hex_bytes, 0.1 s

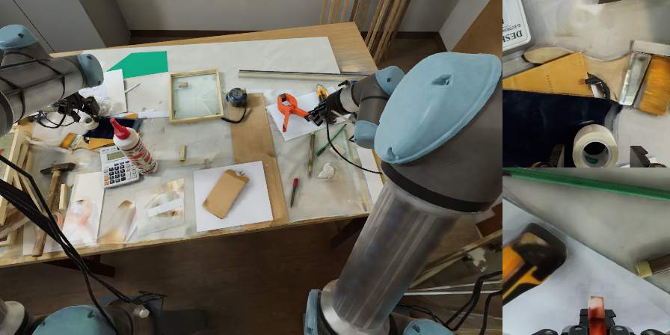R 185 732 578, -47 82 33, -57 0 -82, 14. L -569 721 568, 0 100 0, -100 0 3, 62. Camera 766, -2 89 46, 100 2 0

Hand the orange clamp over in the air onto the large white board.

8077FF808800800800FF68077FD8058008008004BC
